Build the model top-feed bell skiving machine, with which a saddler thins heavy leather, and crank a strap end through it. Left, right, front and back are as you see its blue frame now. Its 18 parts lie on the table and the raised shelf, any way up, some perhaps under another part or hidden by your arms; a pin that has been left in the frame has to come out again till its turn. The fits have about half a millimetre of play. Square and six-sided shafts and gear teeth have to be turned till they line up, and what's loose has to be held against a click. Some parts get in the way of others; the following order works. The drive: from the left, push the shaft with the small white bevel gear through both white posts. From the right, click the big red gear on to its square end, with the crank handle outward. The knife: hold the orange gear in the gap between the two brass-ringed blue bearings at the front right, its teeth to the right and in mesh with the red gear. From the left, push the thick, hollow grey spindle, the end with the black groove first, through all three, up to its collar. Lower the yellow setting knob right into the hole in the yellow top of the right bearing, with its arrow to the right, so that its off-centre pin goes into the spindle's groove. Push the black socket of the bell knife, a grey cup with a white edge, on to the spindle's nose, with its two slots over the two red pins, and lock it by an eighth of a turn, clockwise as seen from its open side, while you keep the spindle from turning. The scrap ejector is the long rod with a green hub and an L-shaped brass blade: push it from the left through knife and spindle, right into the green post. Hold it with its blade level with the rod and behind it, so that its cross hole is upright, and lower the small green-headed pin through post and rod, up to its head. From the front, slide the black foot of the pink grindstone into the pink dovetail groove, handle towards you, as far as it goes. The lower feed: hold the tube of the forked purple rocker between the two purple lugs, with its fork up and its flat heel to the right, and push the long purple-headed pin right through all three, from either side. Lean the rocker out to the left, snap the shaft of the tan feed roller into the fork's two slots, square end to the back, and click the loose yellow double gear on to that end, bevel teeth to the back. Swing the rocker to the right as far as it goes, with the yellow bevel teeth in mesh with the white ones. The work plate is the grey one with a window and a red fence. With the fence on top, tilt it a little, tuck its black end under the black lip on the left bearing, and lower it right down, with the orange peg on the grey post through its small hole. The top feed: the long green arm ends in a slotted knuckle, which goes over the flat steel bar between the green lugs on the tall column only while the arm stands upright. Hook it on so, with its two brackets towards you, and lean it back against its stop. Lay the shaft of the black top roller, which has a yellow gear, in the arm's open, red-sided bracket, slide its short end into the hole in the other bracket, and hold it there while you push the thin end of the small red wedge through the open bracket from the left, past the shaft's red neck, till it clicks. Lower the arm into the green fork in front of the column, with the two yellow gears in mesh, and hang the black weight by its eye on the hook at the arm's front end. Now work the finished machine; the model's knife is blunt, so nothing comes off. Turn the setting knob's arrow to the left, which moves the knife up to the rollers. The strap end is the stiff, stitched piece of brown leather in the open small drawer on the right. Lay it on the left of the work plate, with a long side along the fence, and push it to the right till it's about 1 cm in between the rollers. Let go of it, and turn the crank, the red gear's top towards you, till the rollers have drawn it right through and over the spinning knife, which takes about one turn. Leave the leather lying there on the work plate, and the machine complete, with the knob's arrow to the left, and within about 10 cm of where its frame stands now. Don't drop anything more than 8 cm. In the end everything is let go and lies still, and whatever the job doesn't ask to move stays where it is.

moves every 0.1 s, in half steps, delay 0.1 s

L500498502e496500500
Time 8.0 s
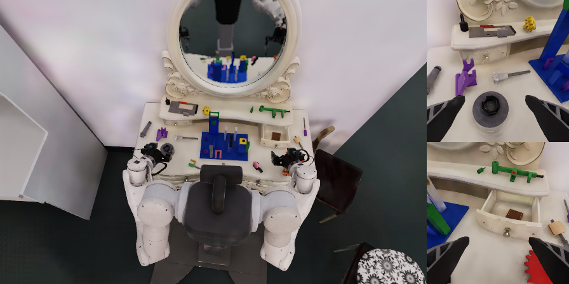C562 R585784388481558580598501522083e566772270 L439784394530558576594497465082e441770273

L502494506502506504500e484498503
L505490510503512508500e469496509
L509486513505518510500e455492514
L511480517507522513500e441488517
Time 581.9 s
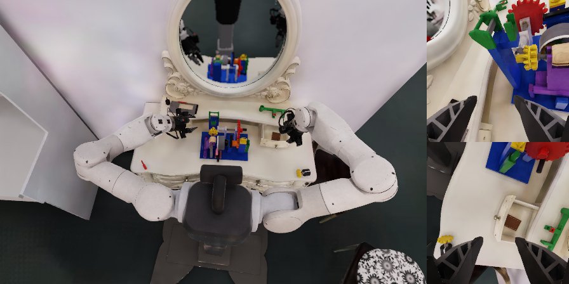C562 R588756394491598520477479595046e614667310 L477775426566563541515542411050e394703338

L487500515520526518500
L489500515522526518500
L489498515520526518500
L489500513518526519500
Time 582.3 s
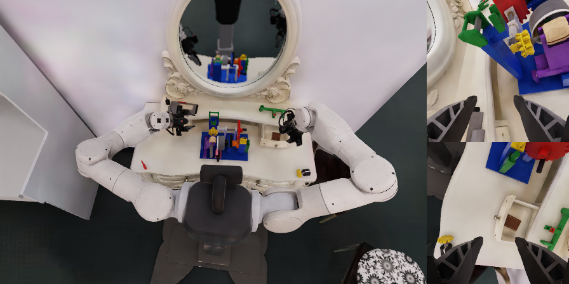C562 R588756394491598520477479595046e614667310 L475776428565566537489557419050e396702341

L491498515518526519500
L489500513518526519500
L489498513516528521500
L487500513514526523500
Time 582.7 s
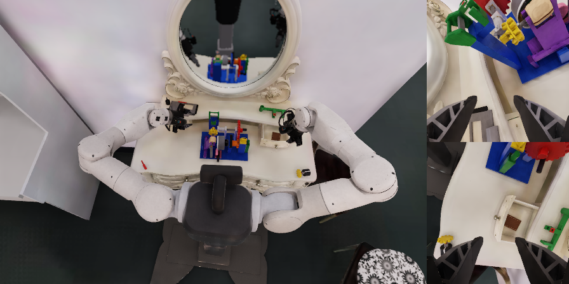C562 R588756394491598520477479595046e614667310 L473775430563571533465563431050e398700344

L489498515514526523500
L489500513512526523500
L489498513510526525500
L489498513510526525500
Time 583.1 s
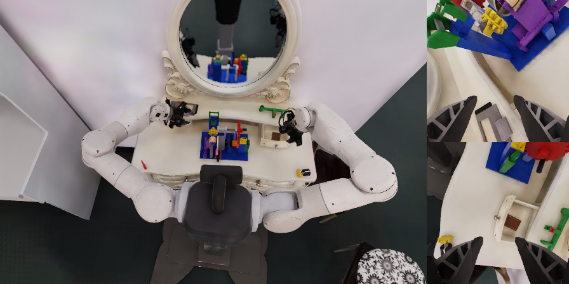C562 R588756394491598520477479595046e614667310 L471775433556578528442561446050e401697348

L489498515510526525500
L487500513508526527500
L489498513508524527500
L489498513508524527500
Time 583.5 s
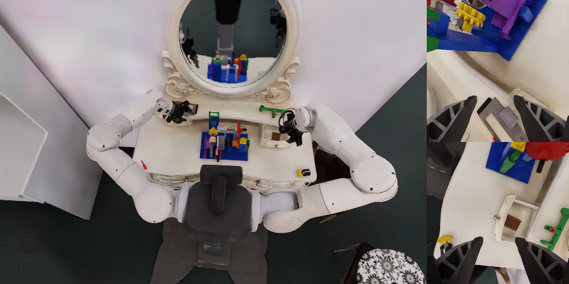C562 R588756394491598520477479595046e614667310 L469775435545586524422551462050e406693352

L489500513506526528500
L489498513506526526500
L487498515508524525500
L487500513508524527500
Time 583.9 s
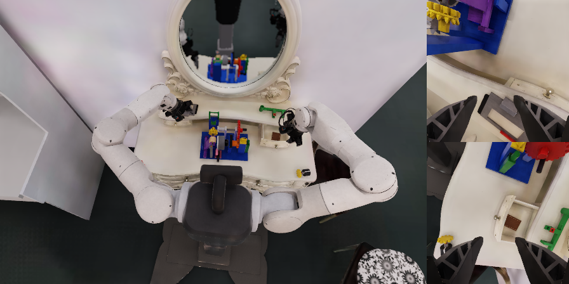C562 R588756394491598520477479595046e614667310 L467775437532592522409536481050e411690356

L489498513508526527500
L489498513508526527500
L491498513508522523500
L495498508506520520500
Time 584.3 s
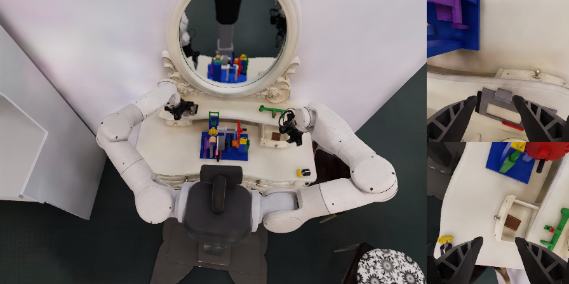C562 R588756394491598520477479595046e614667310 L465775440517596523402518500050e416688359

L493498507503516518500
L495498508503516518500
L493500509505518518500
L495500508505516516500
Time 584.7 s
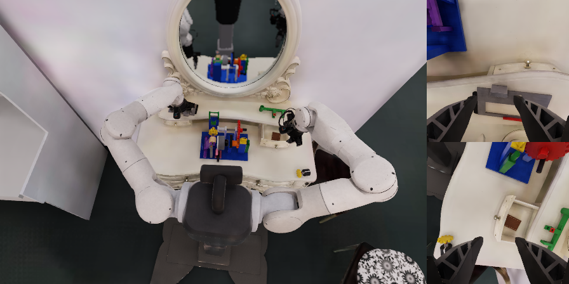C562 R588756394491598520477479595046e614667310 L463775442507597525401504512050e419686361

L498500502503510510500e516484505
Le512486503
hold
hold
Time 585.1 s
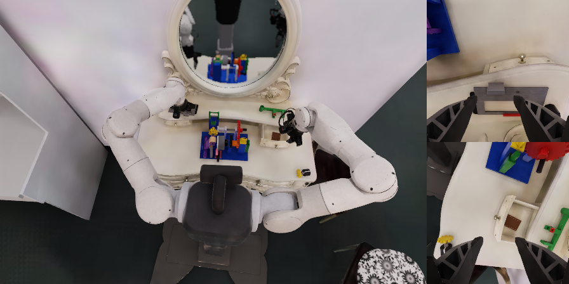C562 R588756394491598520477479595046e614667310 L463775442504596526401500517050e421685361

hold
L502522506
L503540510498498500500
L503544508
L502524506
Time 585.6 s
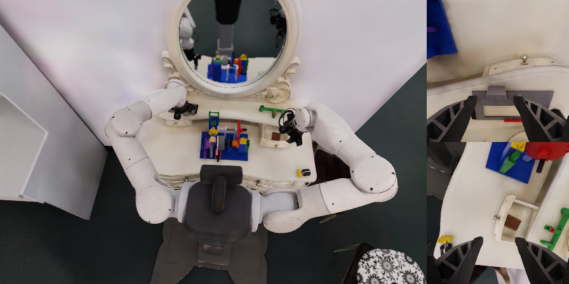C562 R588756394491598520477479595046e614667310 L463781443504597525401500516050e423687363

L500520506
L500520506
L500522506e517500509
L502514504e517494507
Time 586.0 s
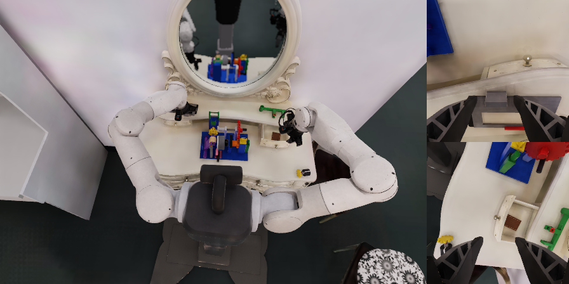C562 R588756394491598520477479595046e614667310 L464785444504597525401500516050e424689364

L500508504
L500508506
L500512504
L500512502
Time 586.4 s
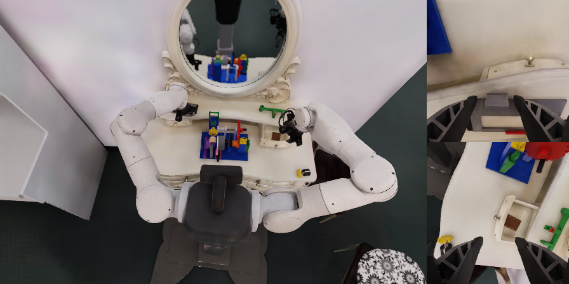C562 R588756394491598520477479595046e614667310 L464787445504597525401500516050e426689365

L500510504
L500512504
L500508502
Le508492501
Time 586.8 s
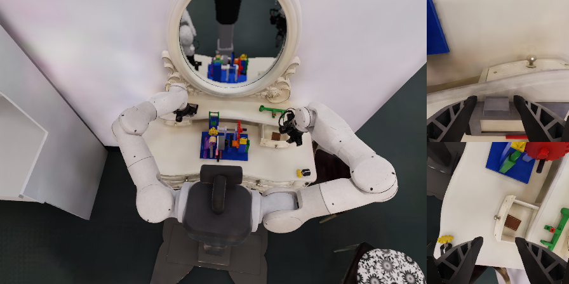C562 R588756394491598520477479595046e614667310 L464788445504597525401500516050e427690366

Le508492501
L500498502500500500460
L500498502500500500460
L500500502500500500464
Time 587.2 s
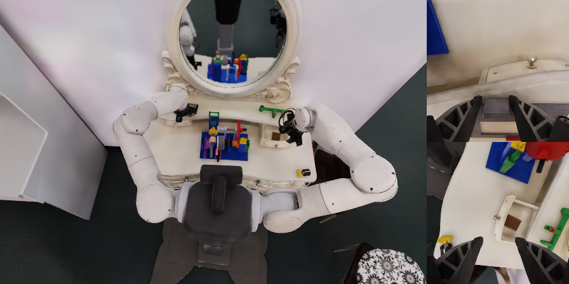C562 R588756394491598520477479595046e614667310 L464789445504597525401500516030e428689366

L500500500500500500471
L500500500500500500471
L500500500500500500471
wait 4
L500474500
L500446500
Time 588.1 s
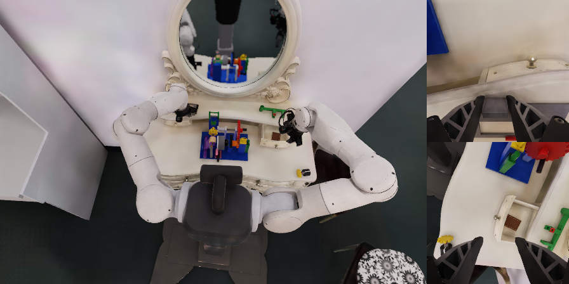C562 R588756394491598520477479595046e614667310 L464788445504597525401500516030e428688366

L506428498
L511430489500498502490
L524424470500496506490
L535418457503496508490
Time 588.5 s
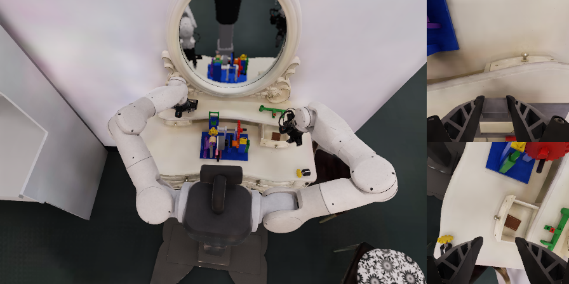C562 R588756394491598520477479595046e614667310 L465773442501597525401498513030e428679362

L540418451503496510490e523424468
L538422451501496512490e531426467
L536420451501496512490
L536418451503494510490
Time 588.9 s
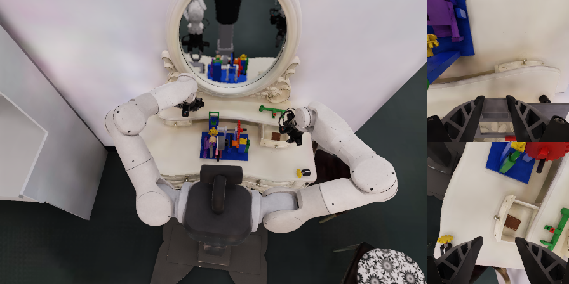C562 R588756394491598520477479595046e614667310 L473757432493596525401491510030e432666356

L536418451503494510490
L536418451503496512490
L522450474503498508490
L509484493
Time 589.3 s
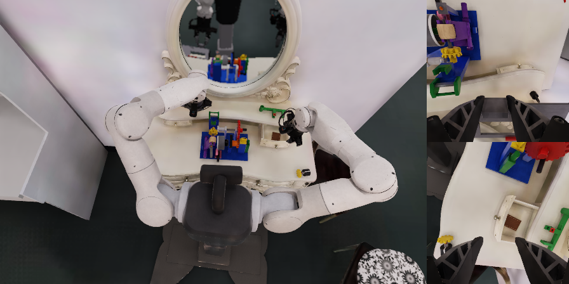C562 R588756394491598520477479595046e614667310 L480742423486595527402484506030e437657350

hold
hold
hold
L510508495e500502502
L534524477e507506509
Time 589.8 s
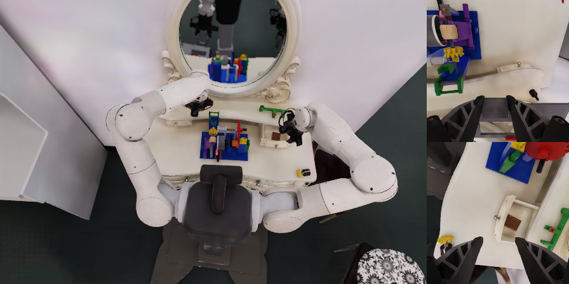C562 R588756394491598520477479595046e614667310 L480742423486595527402483505030e439656349

L566544450500502498490e513508515
L586560425e520512520
L588568402e524516524
L585568385e526518524
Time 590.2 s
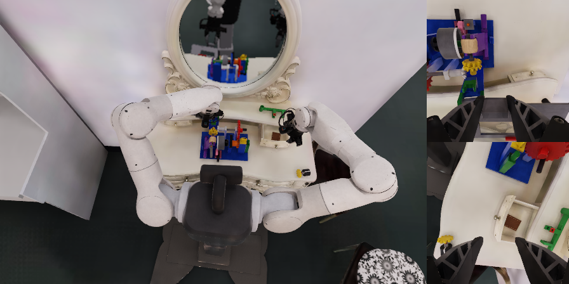C562 R588756394491598520477479595046e614667310 L495753410486595528401485505030e442658353

L570560378e526518524
L551548383e522518520
L532534405e517514517
L517520438e511510511
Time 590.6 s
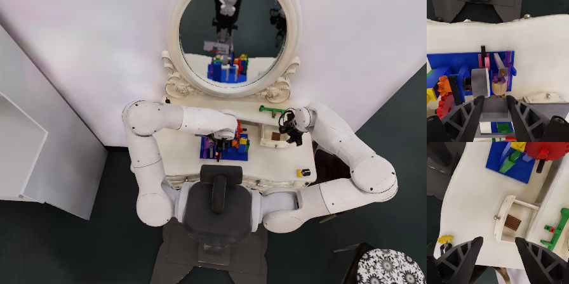C562 R588756394491598520477479595046e614667310 L506763388486595527401484506030e446661357

L506508473e506504505
L501502494
hold
hold
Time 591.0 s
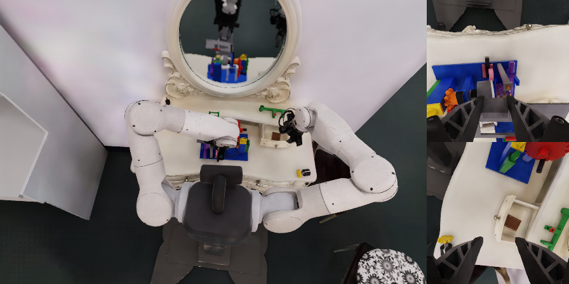C562 R588756394491598520477479595046e614667310 L507764385486595527401484506030e447663358

hold
L500518504
L499532508
L495534508
L497526508
L499520506
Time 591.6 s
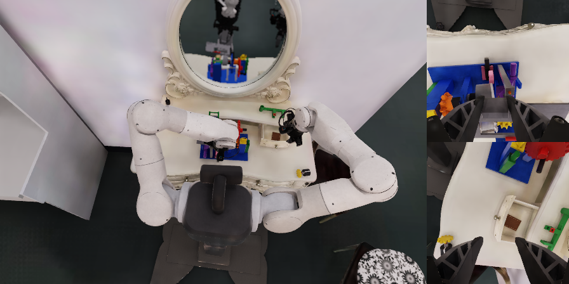C562 R588756394491598520477479595046e614667310 L506770386487595527401484507030e448665360

L500516506
L500514504
L500512504
L502510502
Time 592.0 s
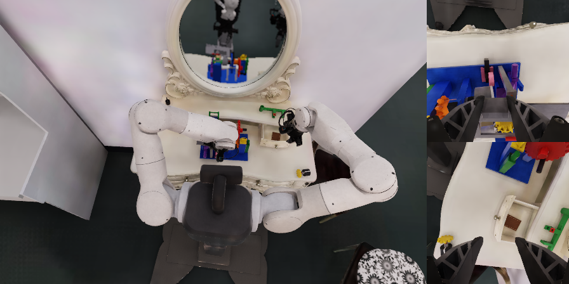C562 R588756394491598520477479595046e614667310 L506773386486595527401484506030e449666361

L502510502
L502510502
L500510504
L500506504
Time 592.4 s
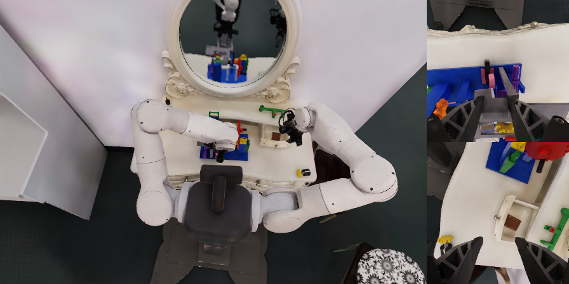C562 R588756394491598520477479595046e614667310 L506775386486595527401484506030e450667361

hold
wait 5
L502500502
L504502502
L504502502498500500490
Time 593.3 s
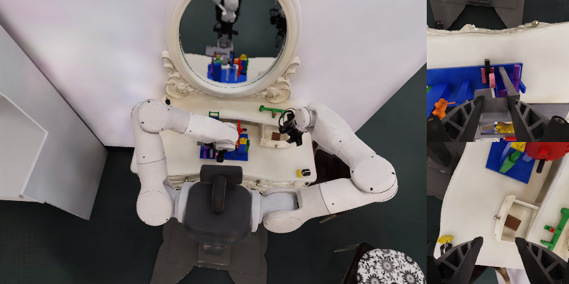C562 R588756394491598520477479595046e614667310 L507775387487595527401484506030e450667362

L504502504
L504502502
hold
hold
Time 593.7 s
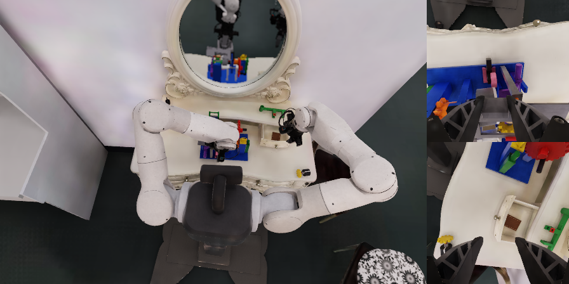C562 R588756394491598520477479595046e614667310 L507776388487595527401484507030e451668362

hold
hold
hold
L498500498498500498490
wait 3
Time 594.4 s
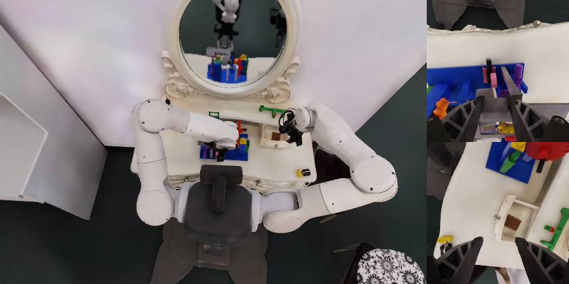C562 R588756394491598520477479595046e614667310 L507776388487596526401485506030e450668362

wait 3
L500502500
L500504500
L502504500
L502504502
L504504502500500496490
